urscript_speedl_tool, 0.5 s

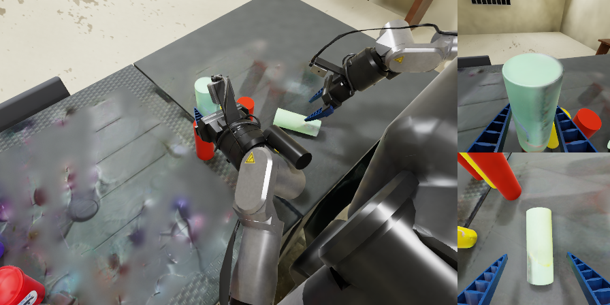R 254 670 598, -54 84 6, 32 14 94, 87. L -47 530 481, -48 27 84, 86 -4 50, 53. Camera 767, 1 84 55, 100 -1 0

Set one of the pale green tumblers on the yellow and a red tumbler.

speedl(in_tool([-0.010, 0.008, 0.018, -0.01, 0.01, 0.01]), a=5) # right
rq_move(33) # right
speedl(in_tool([-0.013, 0.044, 0.066, -0.12, 0.00, 0.07]), a=5) # left
rq_move(165) # left
